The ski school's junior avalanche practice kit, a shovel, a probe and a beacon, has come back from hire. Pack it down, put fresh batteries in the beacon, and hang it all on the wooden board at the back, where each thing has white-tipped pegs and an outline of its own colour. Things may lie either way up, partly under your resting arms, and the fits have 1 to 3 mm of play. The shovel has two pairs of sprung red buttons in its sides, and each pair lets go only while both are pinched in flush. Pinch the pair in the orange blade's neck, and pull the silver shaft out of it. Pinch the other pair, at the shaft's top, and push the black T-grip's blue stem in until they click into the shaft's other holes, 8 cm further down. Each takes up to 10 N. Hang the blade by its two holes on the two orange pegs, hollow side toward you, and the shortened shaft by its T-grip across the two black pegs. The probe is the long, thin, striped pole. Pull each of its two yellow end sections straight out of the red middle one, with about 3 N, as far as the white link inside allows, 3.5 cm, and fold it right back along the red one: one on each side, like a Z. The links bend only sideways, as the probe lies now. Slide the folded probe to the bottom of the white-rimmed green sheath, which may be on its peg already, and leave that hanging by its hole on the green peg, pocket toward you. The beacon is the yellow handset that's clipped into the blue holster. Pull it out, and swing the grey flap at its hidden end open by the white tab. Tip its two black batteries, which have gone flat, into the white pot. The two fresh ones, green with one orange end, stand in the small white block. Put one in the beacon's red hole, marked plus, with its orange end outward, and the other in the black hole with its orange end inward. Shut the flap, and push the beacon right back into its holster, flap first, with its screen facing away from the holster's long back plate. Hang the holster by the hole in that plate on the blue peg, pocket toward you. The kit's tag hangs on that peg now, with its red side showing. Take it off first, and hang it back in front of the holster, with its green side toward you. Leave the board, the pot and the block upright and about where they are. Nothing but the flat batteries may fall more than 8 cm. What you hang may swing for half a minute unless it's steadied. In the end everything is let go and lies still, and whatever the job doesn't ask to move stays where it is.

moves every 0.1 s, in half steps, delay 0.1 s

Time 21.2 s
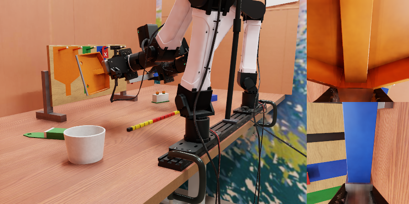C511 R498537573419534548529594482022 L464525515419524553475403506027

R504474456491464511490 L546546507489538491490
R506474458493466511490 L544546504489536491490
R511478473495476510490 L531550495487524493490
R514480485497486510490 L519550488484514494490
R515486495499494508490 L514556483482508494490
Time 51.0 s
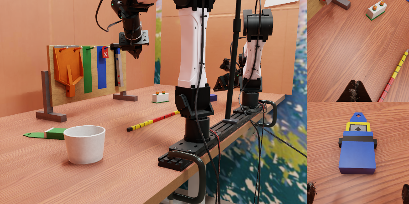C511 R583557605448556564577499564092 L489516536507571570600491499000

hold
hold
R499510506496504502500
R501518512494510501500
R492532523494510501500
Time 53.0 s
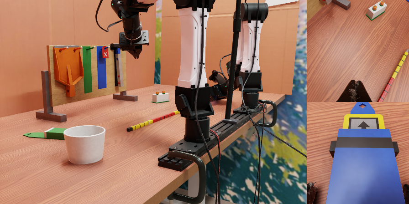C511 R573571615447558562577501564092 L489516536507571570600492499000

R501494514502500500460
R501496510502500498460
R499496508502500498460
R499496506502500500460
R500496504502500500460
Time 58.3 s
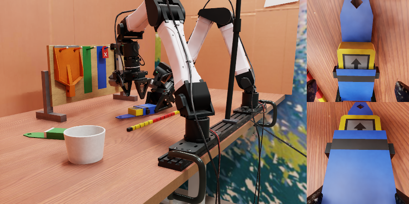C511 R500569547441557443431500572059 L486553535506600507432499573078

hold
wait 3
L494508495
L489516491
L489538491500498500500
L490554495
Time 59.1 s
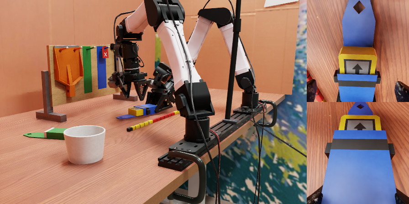C511 R500569547441557443430500572059 L485556533506600507430500572078

L502558498
L510556501
L510544505
L509534507
L509524509
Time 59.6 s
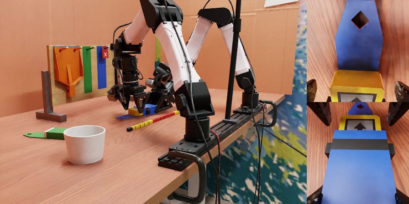C511 R500569547441557443430500572059 L485568532507600506430500571078

L507518509
L507510507
L505504507
L505500509
L505500509
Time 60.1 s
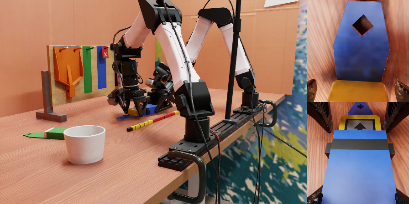C511 R500569548441557443431500572059 L485570532507600506430501571078

L505500509
L505500509
L505500507500504502460
L504500504500504502460
L500500504500502502460
L502498502500502500460
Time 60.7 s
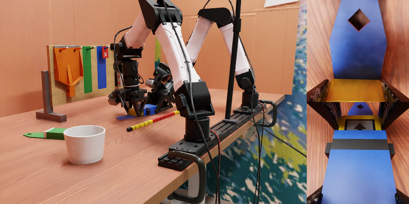C511 R500569547441557443431500572059 L486570533506600506430500572052

L500498502500502500460
L500498502500502500460
R499502508502502498490 L491500493498500504490
R501504512502504498490 L479500486493498509490
R502510518504506496490 L468502475489496513490
R506514525505510492490 L457502468486494517490
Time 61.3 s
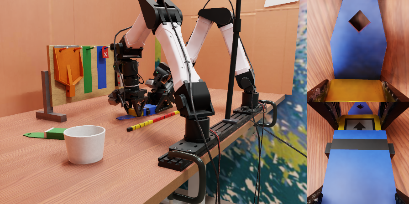C511 R500570548441558443431500572059 L485570533505600506430500572052

R508516525505510492490 L451504463484494519490
R509520529507512491490 L444504456482492520490
R513522531507512489490 L439506450480492522490
R515526534507514489490 L431506443480492522490
R513524531507512489490 L428506441482494522490
R513522529505512488490 L422506436482496520490
R510516521503508492490 L420504432488500515490
R507510513501504494490 L423502430493502507490
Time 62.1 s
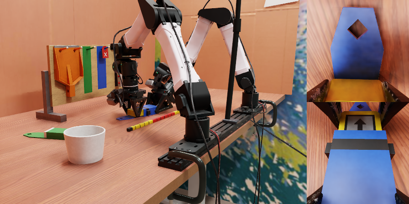C511 R501570548441558444431501572059 L482571531505600505431500572052

R504502504498502498490 L428496431500506504490
R500494498498498502490 L438490434504506500490
R498492496 L437486429504504498490
R496490496498498504490 L441484430502502496490
R496490498 L452484441502498498490
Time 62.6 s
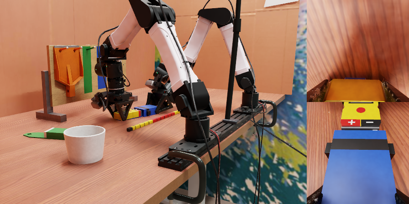C511 R501570548441558443431501572059 L470572519506600505432500573052

R496492500 L462482454502496500490
R498492500 L481482472
R498492498 L490482483
R498492498 L493480485
R498492498 L495480487
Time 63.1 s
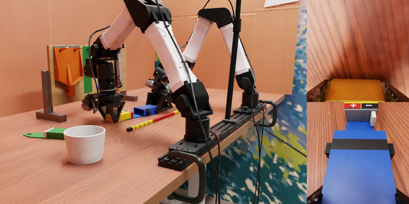C511 R500570548441558444431500572059 L466572515506600505431501573052

R498492498 L495482487
R498492498 L495482487
R498492498 L495482489
R498494498 L497482494
R498494500 L498486500
L500490502
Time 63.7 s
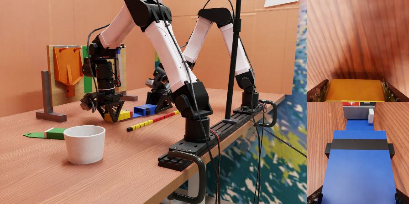C511 R500569547441557442430500572059 L465570513507600505431501572052

L500494504
L500494504
L498496504
L498496504
R500500504 L500496504
L500496504
L500496504
L498498504
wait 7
R500502502502500498520 L502482504502502498490
R500502502502500500520 L503466506504504498490
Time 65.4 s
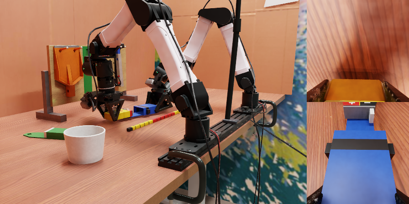C511 R501569547441557442430501572061 L466570513507600505431501572052

R499496506504498504517 L508440521517512492490
R503492508503496506500 L509418535531520487490
R516476522504498504500 L508420545552530479490
R530460537504500500500 L507434551567538472490
R526434545513514493500 L508450545572542467490
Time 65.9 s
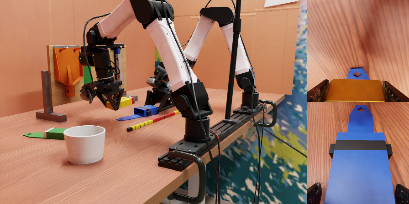C511 R504567550442559443431503573077 L466558516518596521439494579052

R512416543521524490500 L510458543572544467490
R479400526537540490500 L504468543570540467490
R457398512549554489500 L502486538564536466490
R446394477549552491460 L501506528545526468490
R443392464547550493460 L498512520533516475490
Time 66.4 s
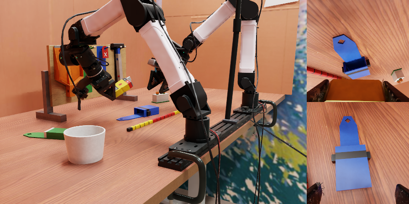C511 R502545548438571468444488582056 L466550520542578547452475584052

R442390454537540496468 L496512516518508484490
R439386446530532501486 L497514512507502487490
R437416450520520504493 L499516510503498488490
R432456451512510501500 L501520508503498490490
R446516473509506493500 L501522506501498488490
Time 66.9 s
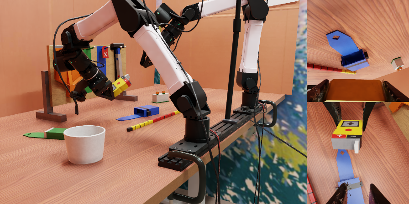C511 R491521533434573486452474584024 L465550521546574550454471584052

R458544482505502492500 L501522506501498488490
R475538493505502494500 L501522506501498488490
R480522496 L501520506501498488490
R486514499 L501516506501498490490
R486514499 L500506504
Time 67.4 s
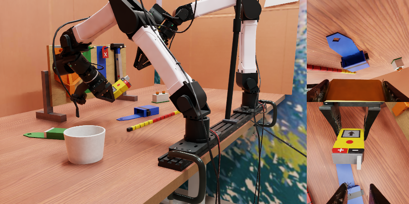C511 R488525531436576487452474584024 L465552521549572550453474584052

R486514499
R486514499
R488512499
R492504499
R494498499
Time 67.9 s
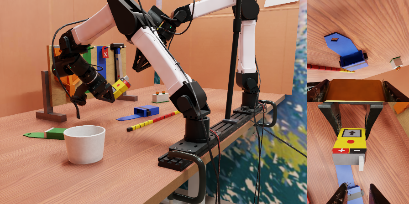C511 R487527531437577488452474584024 L465552522549571551452473584052

R496498500
hold
hold
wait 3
R490504499
R480508498502502500500
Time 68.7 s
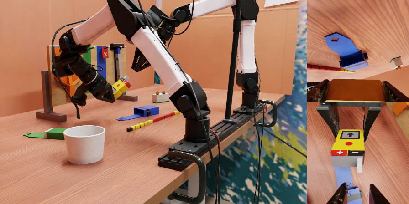C511 R486527531436576488452473584024 L465552522549571551452473584052

R466518495
R461524492504502498500
R470526495
R480526496502500498500
R490520499
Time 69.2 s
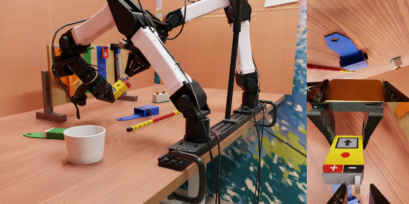C511 R479532529437577490452472583024 L465552522549571551452473584052

R494516499500500498500
R500514500
R502510500
R502506500
R502504500
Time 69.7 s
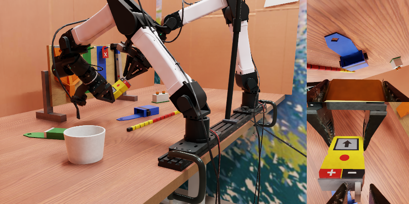C511 R478534529437577490452472583024 L465552522549571551452473584052

R502504500
R502504502
R502504502500500498476
R502504500500500498476
R502504500500500498494
R502504502
hold
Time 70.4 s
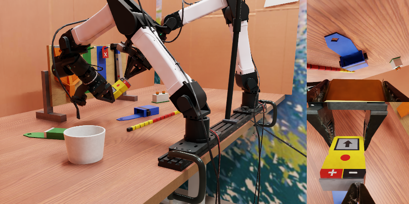C511 R478534529437577490452473584005 L465552522549571551452473584052

hold
R501500514508512503496 L502502496494492495490
R501498528513526507496 L505506492489484489490
R509494533521540516496 L510510481482470480490
R518492538526552521496 L519514474476462474490
R528486537526556525495 L529510469473458469490
R530472537527556531495 L529494469473458471490
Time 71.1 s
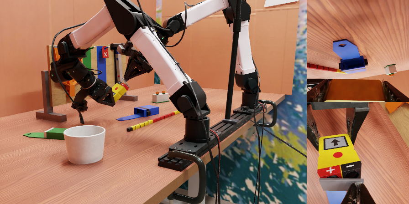C511 R479535529432573508469461587005 L466557518550570552436489576052

R533464533527554535495 L527484469474458475490
R533462531527554535495 L529482469474458475490
R535464528527552535495 L533484467475458473490
R536466526525552535495 L533486467475456473490
R534468521525552537495 L533488467475454473490
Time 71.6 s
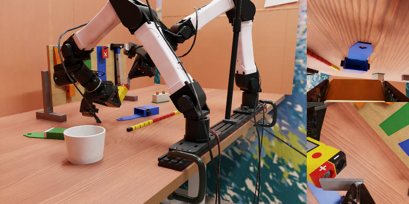C511 R483532529426555538501444583005 L470556513548570553420511559052

R532472517524552539495 L534492465473452471490
R531476513522552540495 L535494467471452469490
R531474511520552542495 L535492469471452469490
R526474505518548542495 L533486471473454471490
R520472498518542542495 L533482475477454472490
